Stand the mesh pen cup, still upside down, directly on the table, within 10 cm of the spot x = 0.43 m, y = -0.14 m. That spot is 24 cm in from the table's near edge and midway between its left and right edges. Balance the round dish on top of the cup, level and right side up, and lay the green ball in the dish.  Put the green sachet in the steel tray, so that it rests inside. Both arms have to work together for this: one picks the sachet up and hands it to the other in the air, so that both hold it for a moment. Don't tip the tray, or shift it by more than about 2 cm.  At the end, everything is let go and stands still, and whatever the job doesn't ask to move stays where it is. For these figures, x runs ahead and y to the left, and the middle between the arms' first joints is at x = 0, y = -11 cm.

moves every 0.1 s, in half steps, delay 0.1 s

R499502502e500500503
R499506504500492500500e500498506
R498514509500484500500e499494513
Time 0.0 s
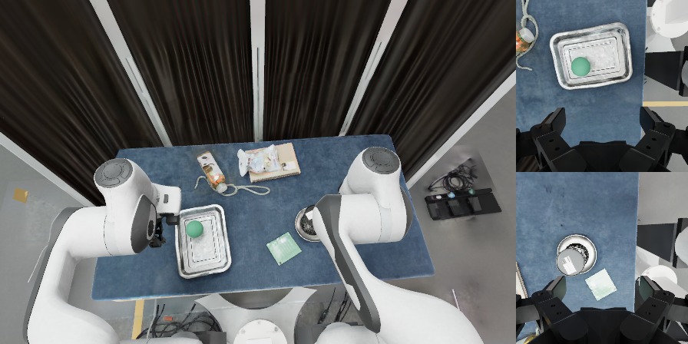C562 R556714320501600498505498400085e564629203 L431713314500600501506501400085e439629195

R495524515500472500500e502490523
R492536522500462500500e501484533
R489550528500452500500e500480545
R488562532500442500500e501476554
R485572532499436502500e502476562
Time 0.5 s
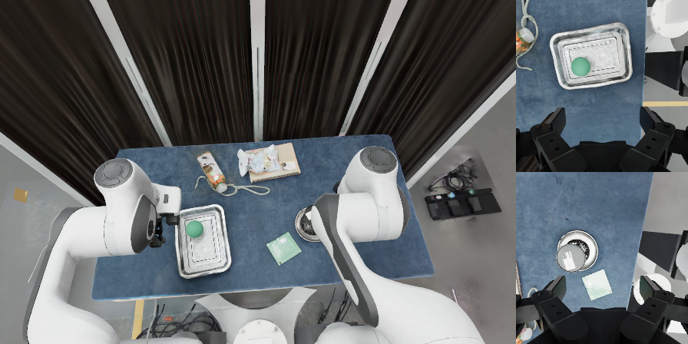C562 R555717322501600499524498403085e564628206 L431713314500600501506501400085e439629195

R484576534499430502500e502474568
R484580534499424502500e501476572
R482584532502420501500e498476575
R482586530502418501500e498478578
R483588525502416501500e498480578
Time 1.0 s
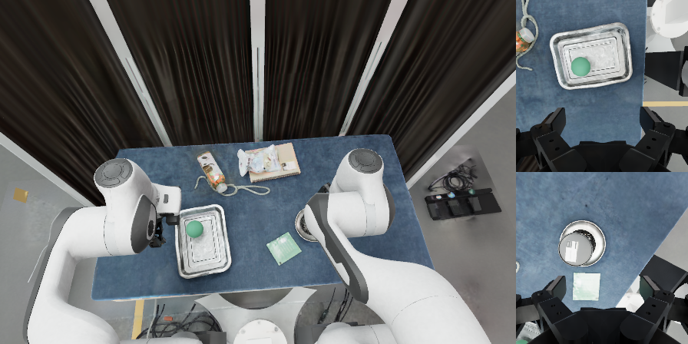C562 R553728327501600499563499422085e564624216 L431713314500600501506501400085e439629195

R483588522499416502500e497484580
R483588520499416502500e496486581
R484586518500418500500e496488581
R484584515502422501500e496490578
R485580511502426501500e494494574
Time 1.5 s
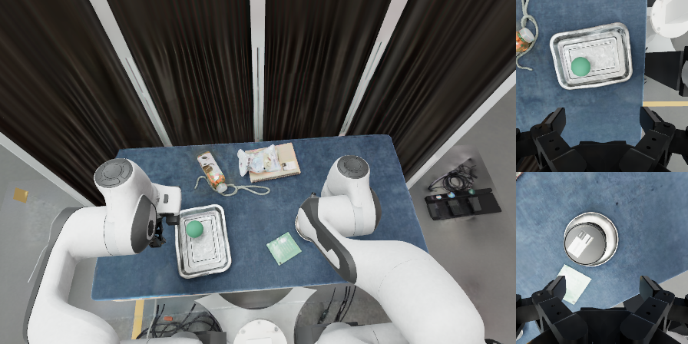C562 R550742331501600499593499463085e563621228 L431713314500600501506501400085e439629195

R489576506502430501500e494496569
R490568505502436501500e494498561
R490560502500444500500e494498556
R492552501500454500500e495500549
R492542501502464501500e497500540
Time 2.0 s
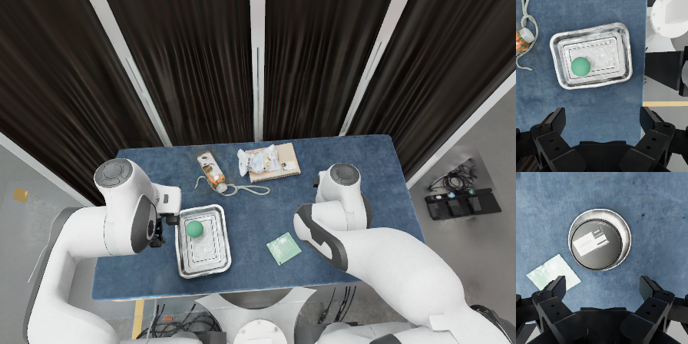C562 R548752332500600499600500501085e562621238 L431713314500600501506501400085e439629195

R494534500502474501500e498500530
R497524500502482501500e499500520
R500518500502490501500
R500514500502494501500
R500512500
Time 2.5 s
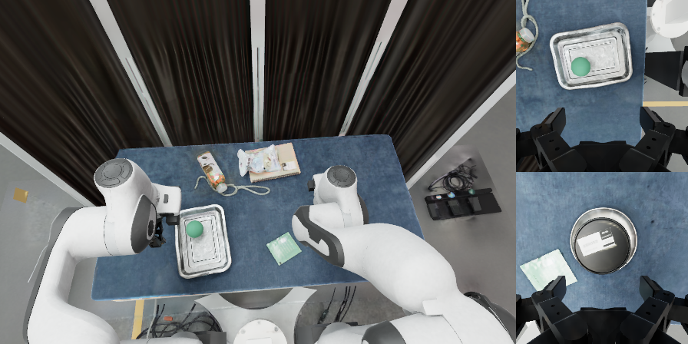C562 R547756332500600499599500513085e561621242 L431713314500600501506501400085e439629195

R500512500
R500512500
R498512499
R500508497
R498504499
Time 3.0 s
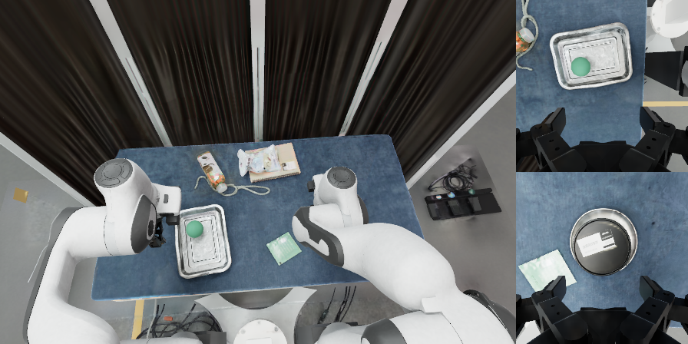C562 R548757332500600500599500515085e561621242 L431713314500600501506501400085e439629195

hold
hold
hold
R498510506
R496522510
R498536509
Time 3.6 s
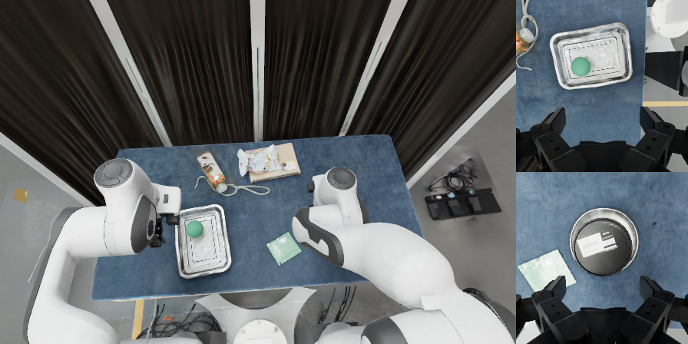C562 R547758332500600500599500515085e561621244 L431713314500600501506501400085e439629195

R498548506
R499554504
R499556504
R497550513
R496544523
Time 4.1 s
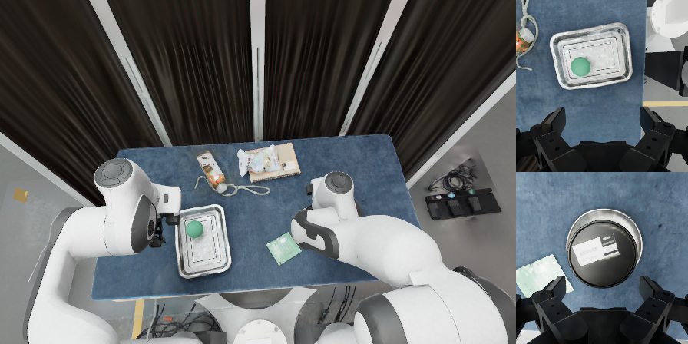C562 R547765333500600500599500515085e560622251 L431713314500600501506501400085e439629195

R492534533
R492526543
R491522550
R491522553
R493518542
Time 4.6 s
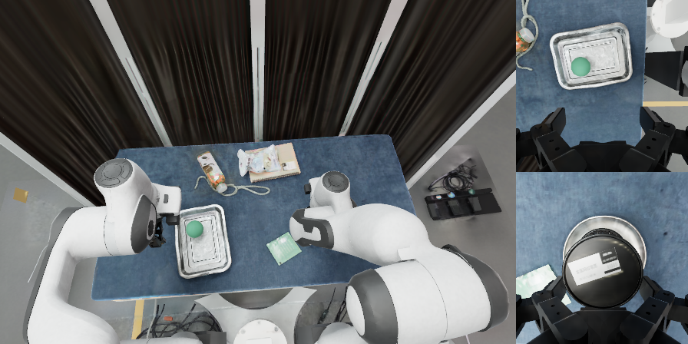C562 R547771337500600500599500515085e559623260 L431713314500600501506501400085e439629195

R495512530
R496508520
R495504515
R495500512500500500460
R496500510500500500460
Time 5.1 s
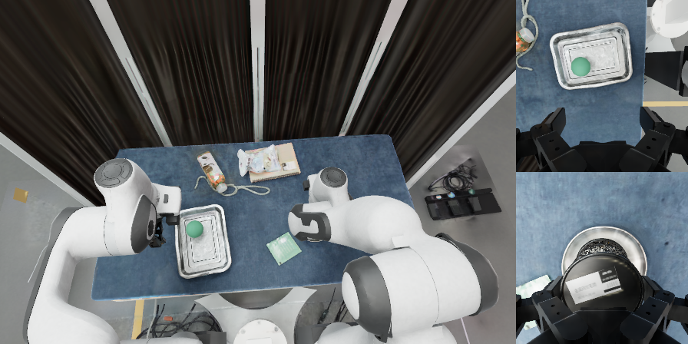C562 R546773341500600500599500515083e558625265 L431713314500600501506501400085e439629195

R496500507500500500460
R498502506500500500460
R498502506500500500460
R499500504500500500460
R497502503
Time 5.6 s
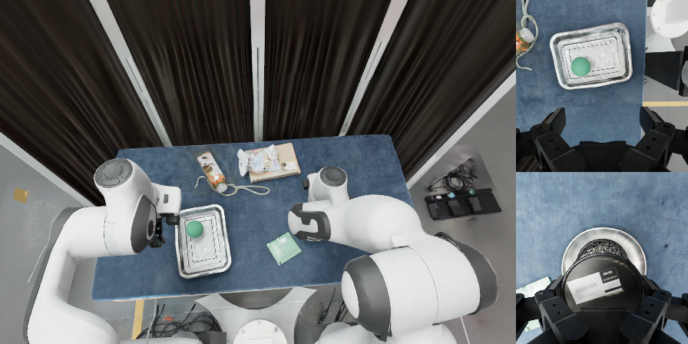C562 R546772342500600500599500515081e558625265 L431713314500600501506501400085e439629195

hold
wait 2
R498474499
R498448499
R480434501
R462424501
